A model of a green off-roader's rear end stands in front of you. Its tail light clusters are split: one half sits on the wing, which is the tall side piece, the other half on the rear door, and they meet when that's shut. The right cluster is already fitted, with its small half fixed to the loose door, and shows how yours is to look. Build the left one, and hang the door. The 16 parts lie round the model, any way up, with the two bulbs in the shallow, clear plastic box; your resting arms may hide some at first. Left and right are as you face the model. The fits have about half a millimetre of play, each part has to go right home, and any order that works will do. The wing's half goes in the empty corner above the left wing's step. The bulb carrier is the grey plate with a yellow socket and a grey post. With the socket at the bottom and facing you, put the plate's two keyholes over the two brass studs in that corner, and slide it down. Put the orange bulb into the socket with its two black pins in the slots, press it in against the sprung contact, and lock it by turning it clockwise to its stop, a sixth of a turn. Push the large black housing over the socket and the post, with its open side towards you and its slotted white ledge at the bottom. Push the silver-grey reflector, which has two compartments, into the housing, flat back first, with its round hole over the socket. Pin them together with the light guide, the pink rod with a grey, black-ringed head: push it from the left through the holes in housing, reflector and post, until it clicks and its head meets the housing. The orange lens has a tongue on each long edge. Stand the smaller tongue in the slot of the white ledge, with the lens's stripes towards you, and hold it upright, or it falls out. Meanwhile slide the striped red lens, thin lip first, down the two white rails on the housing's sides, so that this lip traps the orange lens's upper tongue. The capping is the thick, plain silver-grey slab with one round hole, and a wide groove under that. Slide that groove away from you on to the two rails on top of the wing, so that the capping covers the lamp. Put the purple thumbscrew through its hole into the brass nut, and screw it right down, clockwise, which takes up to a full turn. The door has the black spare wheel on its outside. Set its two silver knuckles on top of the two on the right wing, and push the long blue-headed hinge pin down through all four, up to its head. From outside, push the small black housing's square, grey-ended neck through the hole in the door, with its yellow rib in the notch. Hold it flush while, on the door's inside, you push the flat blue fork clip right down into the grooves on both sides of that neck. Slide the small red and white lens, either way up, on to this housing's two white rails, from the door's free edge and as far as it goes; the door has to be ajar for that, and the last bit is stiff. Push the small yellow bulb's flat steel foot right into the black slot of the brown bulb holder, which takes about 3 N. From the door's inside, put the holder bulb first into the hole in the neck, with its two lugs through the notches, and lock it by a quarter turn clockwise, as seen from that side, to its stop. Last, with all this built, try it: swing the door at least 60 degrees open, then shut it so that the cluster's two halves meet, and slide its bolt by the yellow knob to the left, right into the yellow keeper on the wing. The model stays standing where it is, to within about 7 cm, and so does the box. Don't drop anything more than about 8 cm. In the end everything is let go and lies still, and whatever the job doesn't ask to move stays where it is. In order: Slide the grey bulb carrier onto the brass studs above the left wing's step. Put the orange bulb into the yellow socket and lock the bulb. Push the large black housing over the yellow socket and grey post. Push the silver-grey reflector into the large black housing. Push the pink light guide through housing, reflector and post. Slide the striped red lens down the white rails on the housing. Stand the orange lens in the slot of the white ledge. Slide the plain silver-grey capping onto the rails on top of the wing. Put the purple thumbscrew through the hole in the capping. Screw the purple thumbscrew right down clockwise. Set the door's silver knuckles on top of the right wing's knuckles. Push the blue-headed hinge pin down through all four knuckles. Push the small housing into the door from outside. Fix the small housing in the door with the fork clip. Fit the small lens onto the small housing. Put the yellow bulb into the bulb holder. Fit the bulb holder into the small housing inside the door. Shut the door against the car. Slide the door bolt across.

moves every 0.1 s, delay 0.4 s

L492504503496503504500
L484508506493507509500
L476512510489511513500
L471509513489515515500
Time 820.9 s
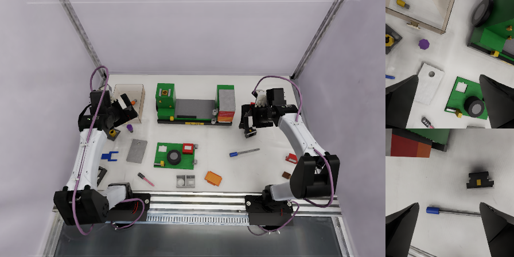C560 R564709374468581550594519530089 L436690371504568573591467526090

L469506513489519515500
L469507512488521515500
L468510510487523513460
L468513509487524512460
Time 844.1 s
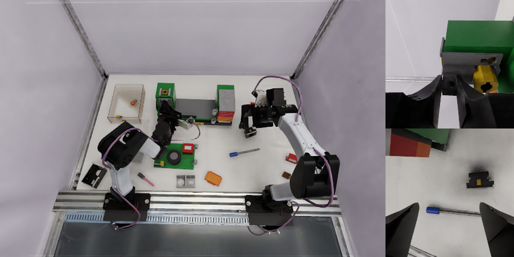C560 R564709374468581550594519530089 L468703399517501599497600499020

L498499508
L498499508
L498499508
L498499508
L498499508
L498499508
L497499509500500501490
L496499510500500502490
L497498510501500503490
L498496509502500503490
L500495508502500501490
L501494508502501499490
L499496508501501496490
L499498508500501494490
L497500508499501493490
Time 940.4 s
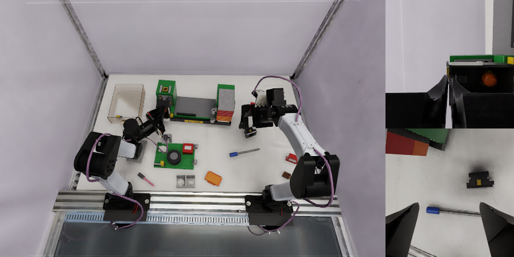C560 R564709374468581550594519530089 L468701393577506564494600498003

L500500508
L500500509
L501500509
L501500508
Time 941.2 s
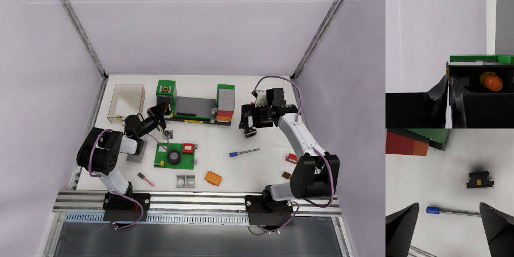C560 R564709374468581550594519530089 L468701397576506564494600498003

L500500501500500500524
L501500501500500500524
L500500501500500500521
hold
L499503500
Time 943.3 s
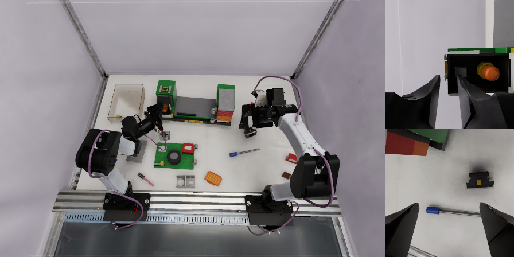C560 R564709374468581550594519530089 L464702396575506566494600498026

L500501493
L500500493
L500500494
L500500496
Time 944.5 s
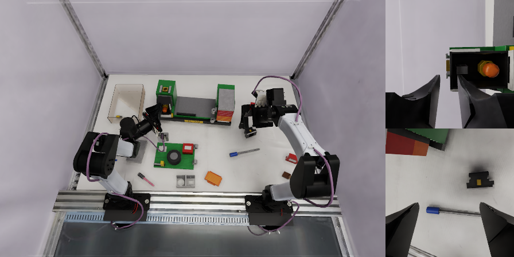C560 R564709374468581550594519530089 L464701394576506565494600498026

L517511489489503500500
L525515488485504500500
L534520487481504501500
L536524487479503502500
L536526486478502503500
L535524486478501505500
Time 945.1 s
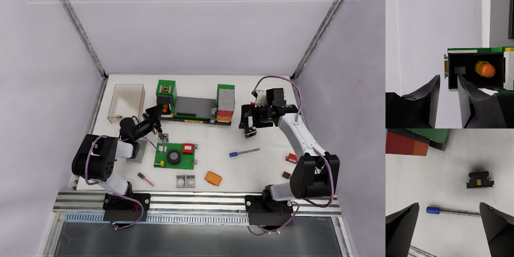C560 R564709374468581550594519530089 L467702391578510562493599493026

L527518490483499505500
L526516487484499506500
L525517484484499508500
L527517481484500508500
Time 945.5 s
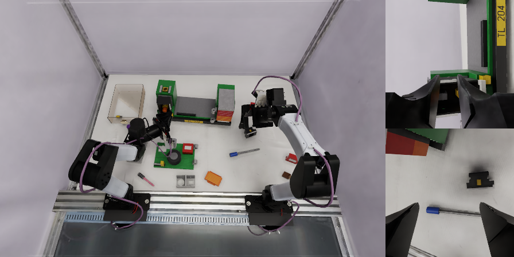C560 R564709374468581550594519530089 L479709384582523553489596474026

L527515476484500510500
L525515473485500511500
L520513476487499511500
L517513473488499513500
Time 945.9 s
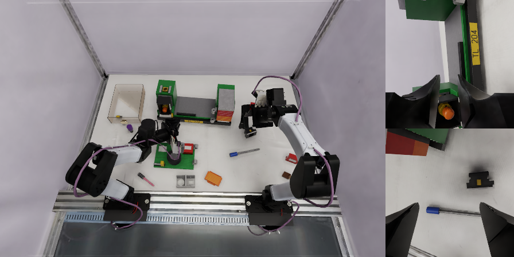C560 R564709374468581550594519530089 L488714377581537545481590461026

L515513472488499514500
L512509476490499512500
L512507473491500514500
L510507470492500516500
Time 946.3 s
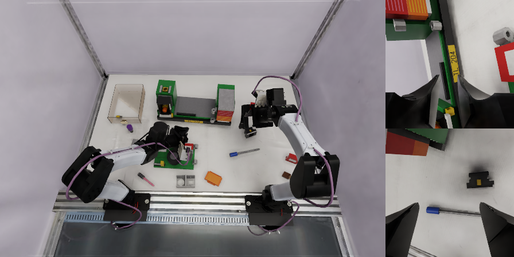C560 R564709374468581550594519530089 L494718368579549537472583452026

L508504475494500514500
L507503469495501515500
L502503468495500517500
L501500476497500514500
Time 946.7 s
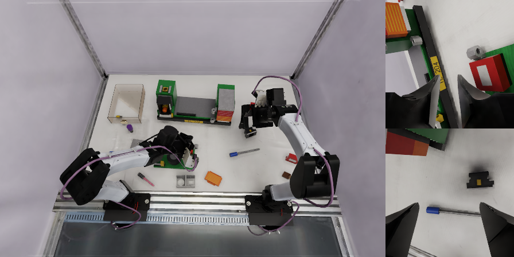C560 R564709374468581550594519530089 L498721358573562529460573445026

L501497471498502516500
L497496470499501518500
L495493462501503522500
L495489456502505524500
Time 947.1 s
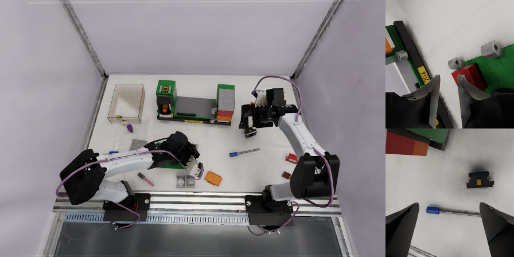C560 R564709374468581550594519530089 L501723348564574522447563443026

L491493471502502519500
L486492475505502520500
L482492474507503523500
L483484469510506525500
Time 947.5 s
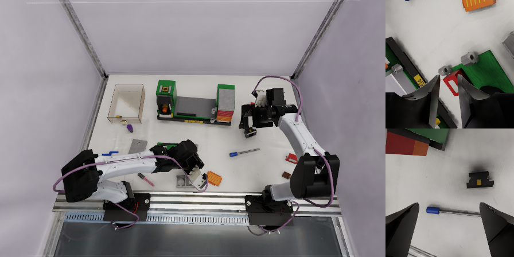C560 R564709374468581550594519530089 L503720335551584516432551448026

L485479465511508525500
L480479472514507526500
L475480476516507527500
L475479480518508526500
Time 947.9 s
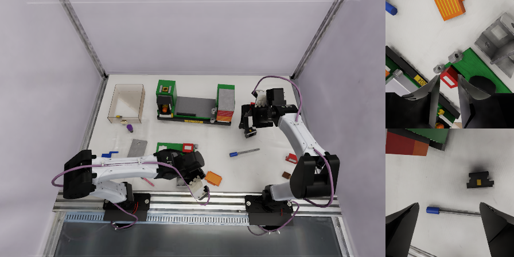C560 R564709374468581550594519530089 L501715325538591517420541456026

L475477484520509524500
L476478489521510523500
L478478492522511522500
L481485496522512522500
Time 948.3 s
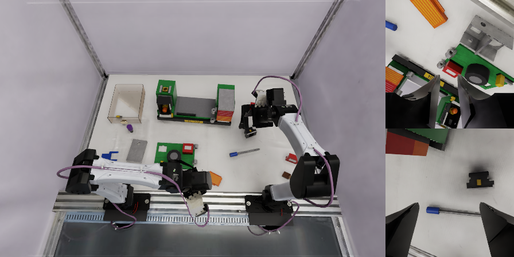C560 R564709374468581550594519530089 L499707314522595523409528470026

L484491499521512521500
L486504506518510519500
L490511511514507516500
L493515513511506514500
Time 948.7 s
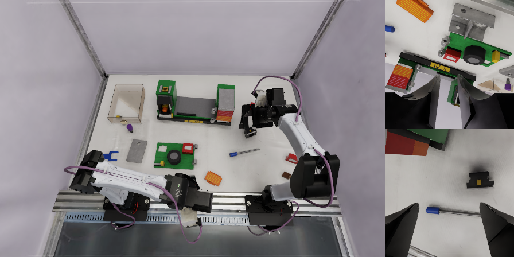C560 R564709374468581550594519530089 L495701309511593534403517484026

L493517513509506513500
L497516510507505510500
L500513510506504507500
L501511509506503505500
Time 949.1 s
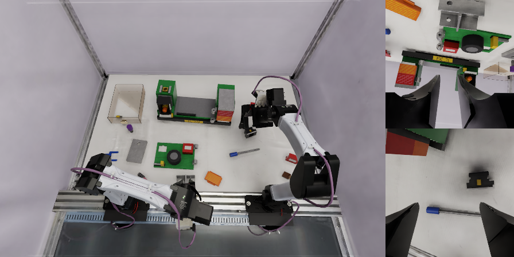C560 R564709374468581550594519530089 L492702308501590544400504493026

L501511509506503505500
L501511508506503505500
L501511509505503505500
L500509508505503505500
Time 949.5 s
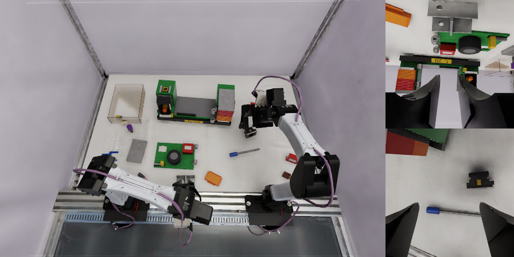C560 R564709374468581550594519530089 L492705310498589545400500496026

L500506507505502505500
L500504506505502505500
L500502505505502505500
L499502505505502505500
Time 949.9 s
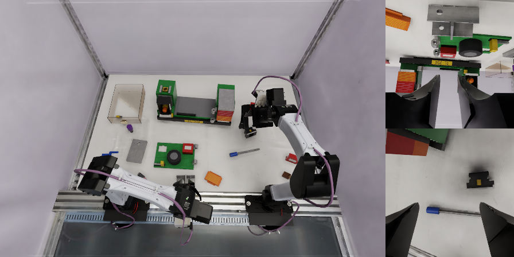C560 R564709374468581550594519530089 L492708311498589546400499496026

L499501505505502505500
L499501505505502504500
L498499504504502503500
L498498503503501502500
